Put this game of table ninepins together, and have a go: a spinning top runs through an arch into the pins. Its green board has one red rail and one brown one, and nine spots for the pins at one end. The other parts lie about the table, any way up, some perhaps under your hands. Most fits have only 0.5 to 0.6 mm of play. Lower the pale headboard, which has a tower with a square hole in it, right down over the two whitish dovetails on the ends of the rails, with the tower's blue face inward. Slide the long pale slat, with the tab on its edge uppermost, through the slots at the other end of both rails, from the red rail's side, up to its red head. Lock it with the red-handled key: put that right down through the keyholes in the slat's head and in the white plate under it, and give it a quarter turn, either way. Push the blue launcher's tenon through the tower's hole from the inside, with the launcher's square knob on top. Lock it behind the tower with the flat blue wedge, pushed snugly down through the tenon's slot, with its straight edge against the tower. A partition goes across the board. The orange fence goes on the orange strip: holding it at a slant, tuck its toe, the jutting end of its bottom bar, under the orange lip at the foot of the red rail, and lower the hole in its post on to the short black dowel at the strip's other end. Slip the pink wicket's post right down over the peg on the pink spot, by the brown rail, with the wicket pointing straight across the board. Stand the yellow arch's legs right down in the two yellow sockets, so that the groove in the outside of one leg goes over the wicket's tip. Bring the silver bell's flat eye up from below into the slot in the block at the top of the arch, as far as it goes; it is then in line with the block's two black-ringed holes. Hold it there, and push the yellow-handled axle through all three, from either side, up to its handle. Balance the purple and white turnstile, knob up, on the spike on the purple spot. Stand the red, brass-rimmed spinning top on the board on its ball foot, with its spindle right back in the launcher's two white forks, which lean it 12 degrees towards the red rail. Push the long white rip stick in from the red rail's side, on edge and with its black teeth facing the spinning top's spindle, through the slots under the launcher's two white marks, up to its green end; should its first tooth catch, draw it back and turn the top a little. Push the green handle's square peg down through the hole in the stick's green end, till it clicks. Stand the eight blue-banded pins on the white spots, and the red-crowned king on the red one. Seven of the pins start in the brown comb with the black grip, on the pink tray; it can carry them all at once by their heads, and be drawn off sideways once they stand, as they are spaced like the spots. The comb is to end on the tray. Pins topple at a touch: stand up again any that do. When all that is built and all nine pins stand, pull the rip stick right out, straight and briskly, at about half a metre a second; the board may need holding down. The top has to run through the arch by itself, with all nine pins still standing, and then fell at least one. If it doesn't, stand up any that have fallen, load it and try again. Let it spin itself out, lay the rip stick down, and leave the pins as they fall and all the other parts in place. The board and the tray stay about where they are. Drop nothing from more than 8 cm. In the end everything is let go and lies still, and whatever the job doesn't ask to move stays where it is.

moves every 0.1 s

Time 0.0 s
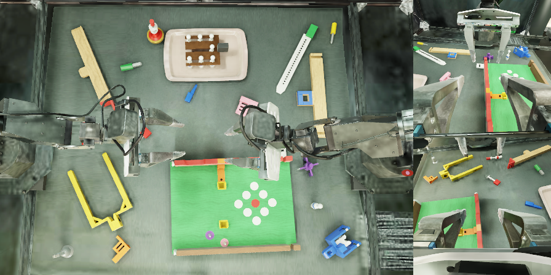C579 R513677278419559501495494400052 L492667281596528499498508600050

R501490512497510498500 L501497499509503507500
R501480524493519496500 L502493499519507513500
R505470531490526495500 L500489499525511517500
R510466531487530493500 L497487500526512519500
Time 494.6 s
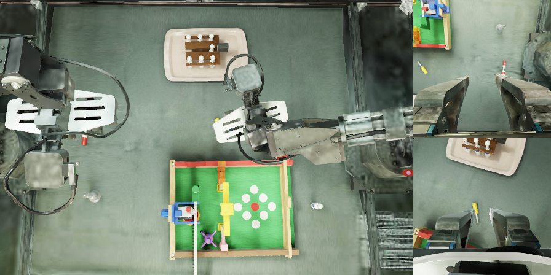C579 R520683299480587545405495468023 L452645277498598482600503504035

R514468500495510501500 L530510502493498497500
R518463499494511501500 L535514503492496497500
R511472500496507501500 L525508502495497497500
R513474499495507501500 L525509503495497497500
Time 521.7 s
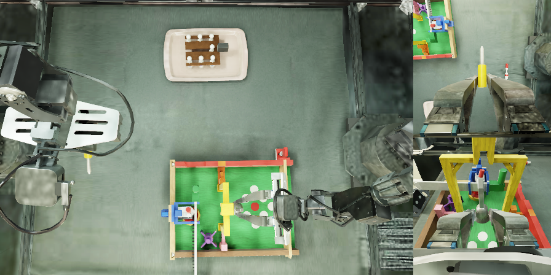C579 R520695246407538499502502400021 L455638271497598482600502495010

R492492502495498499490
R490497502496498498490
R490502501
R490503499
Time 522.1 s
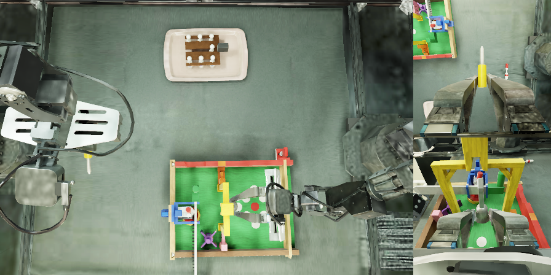C579 R516694247408539497503498400021 L455638271497598482600502495010

R489502499
R489499499
R490498500
R493491499
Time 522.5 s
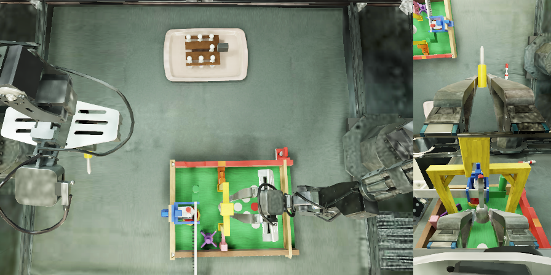C579 R513694246408540496503498400021 L455638271497598482600502495010

R496485498499499501490
R498487498500499501490
R499492499
R500497500501500499490
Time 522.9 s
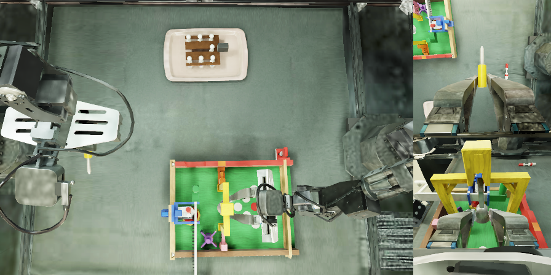C579 R512692246408540496504498400021 L455638271497598482600502495010

R500497500
R500496499
R500495499
R499495500
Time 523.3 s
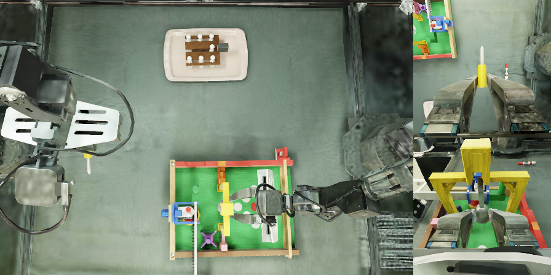C579 R513692246409541496503498400021 L455638271497598482600502495010

R499495499
R500496499
R500497500
R500498499
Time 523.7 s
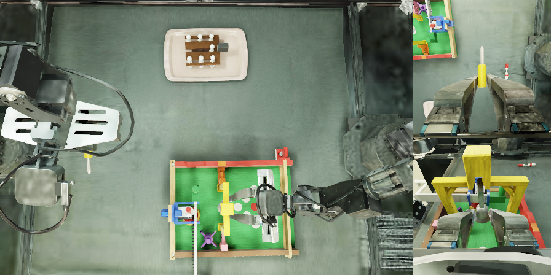C579 R512691246408540496504498400021 L455638271497598482600502495010

hold
R500499500
hold
R500497500
R499495500
R500494500
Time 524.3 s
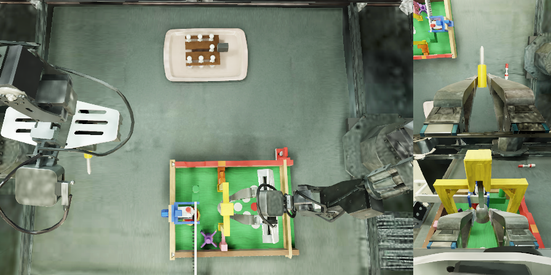C579 R512690246408540496504498400021 L455638271497598482600502495010

R500493499
R500495499
R500494500
R500495500
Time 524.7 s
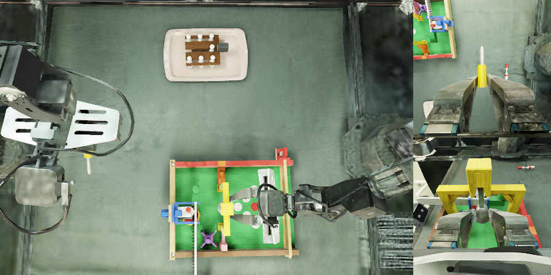C579 R512688246408540496504498400021 L455638271497598482600502495010

R500495500
R500495500
R501495500
R500495500
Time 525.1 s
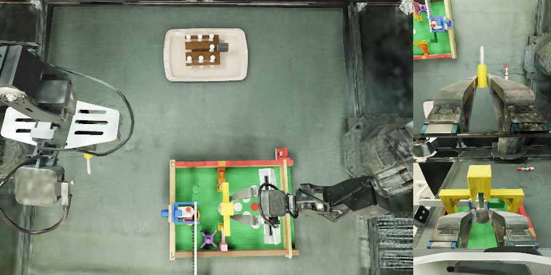C579 R512686246408540496504498400021 L455638271497598482600502495010

R500496499
R500498500
hold
hold
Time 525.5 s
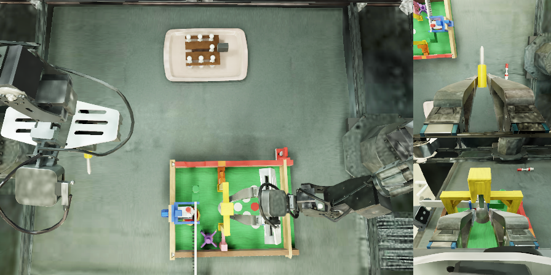C579 R512685246409540496504498400021 L455638271497598482600502495010

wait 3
L515502499497500501490
L530505499495499501490
L528503500495499500490
L530504500494499499490
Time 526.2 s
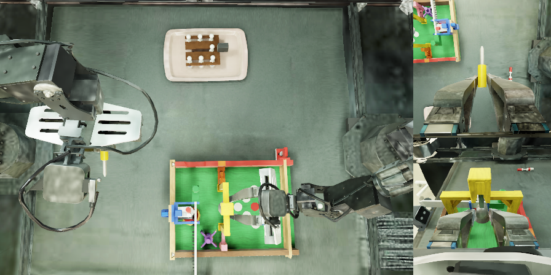C579 R512685246409540496504498400021 L462640270494597477600505496010

L536505498493499499490
L541506498492499499490
L542508498492499498490
L542510499492499498490
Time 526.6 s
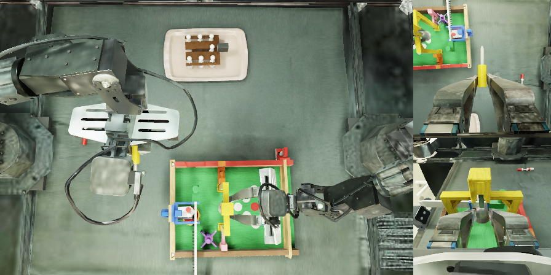C579 R512685246409540496504498400021 L475644269494595468600505496010

L542511499491499498490
L529505500494499498490
L528507501494499497490
L531510501493499497490
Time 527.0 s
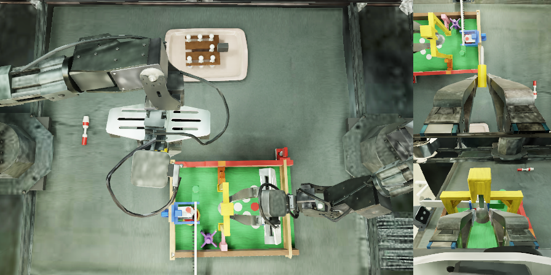C579 R512685246409540496504498400021 L486649268494592461600505497010

L537514502492498497490
L527508503494499498490
L526509502494499497490
L529511501493498497490
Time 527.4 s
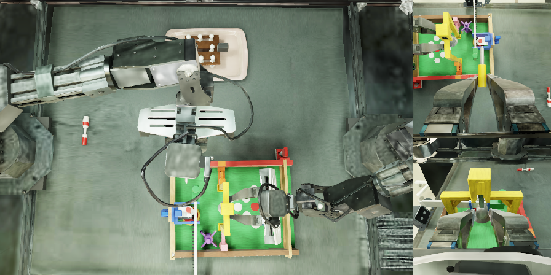C579 R512685246409540496504498400021 L496655268494588453600505498010

L534516502492498497490
L525509503494498497490
L524511502494498497490
L526514501493498496490
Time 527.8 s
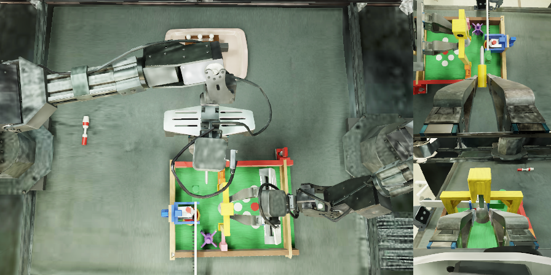C579 R512685246409540496504498400021 L505663268495584446600505499010

L528517501493498496490
L520508502495499496490
L515505498496499496490
L512504495497500496490
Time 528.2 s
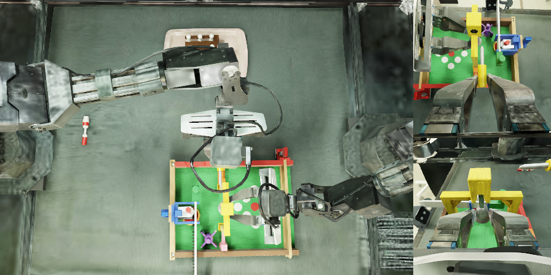C579 R512685246409540496504498400021 L511670267497581441600504501010

L511505492497500496490
L510502492498500497490
L508501492498500497490
L505498491498501497490
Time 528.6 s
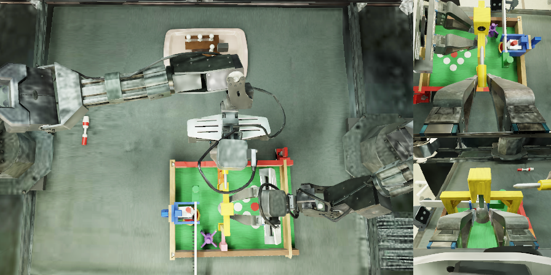C579 R512685246409540496504498400021 L513674266497580440600504501010

L502496491499501497490
L500496491
L499497490
L498496490
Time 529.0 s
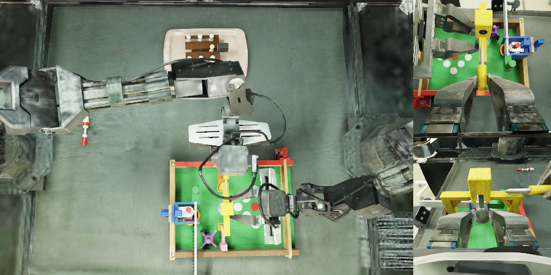C579 R512685246409540496504498400021 L514676264498579439600504501010

L498494493499501497491
L499491496500501497490
L499491496500501497490
L499490497500501497490
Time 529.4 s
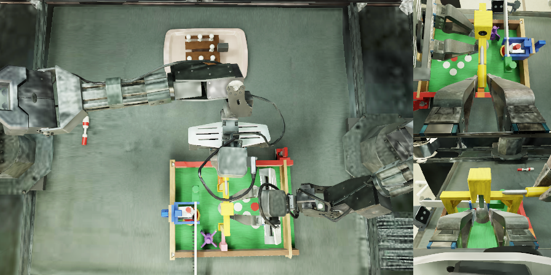C579 R512685246409540496504498400021 L514676263498579439600503502010

L499490497
L499491497
L500491498
L500493498
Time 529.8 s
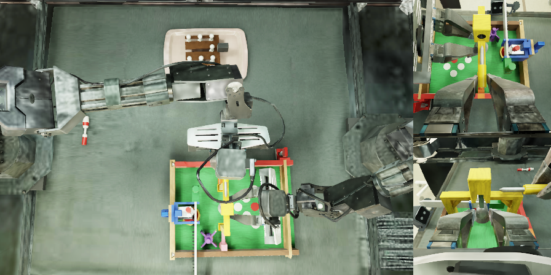C579 R512685246409540496504498400021 L513675262499579439600502501010

L500495500
L500497501
L500498501
hold
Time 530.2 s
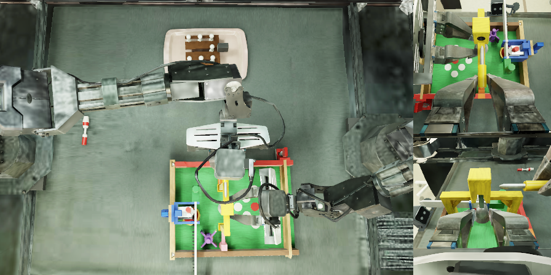C579 R512685246409540496504498400021 L513674262499579439600501500010

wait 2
L502497499501500499490
L502495498502500499491
L504493498503500498491
L504492496503500498490
L503493495503500498490
